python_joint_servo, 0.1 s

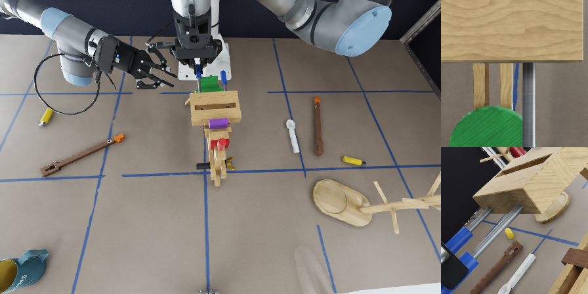R joints 28 -78 102 -4 100 61, 377 -99 265, 25 89 -38, 61 -45 -66, 27. L joints -33 -154 -101 -54 -117 -68, 383 -15 312, -10 1 -99, 5 -100 -2, 15. Camera 807 5 703, -41 7 -91, 6 100 5
right.servo_j([0.495, -1.357, 1.787, -0.069, 1.753, 1.056])
right.gripper.move(0.027)
left.servo_j([-0.579, -2.689, -1.763, -0.940, -2.043, -1.182])
left.gripper.move(0.015)

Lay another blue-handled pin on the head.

left.servo_j([-0.585, -2.691, -1.755, -0.946, -2.046, -1.176])
left.gripper.move(0.000)
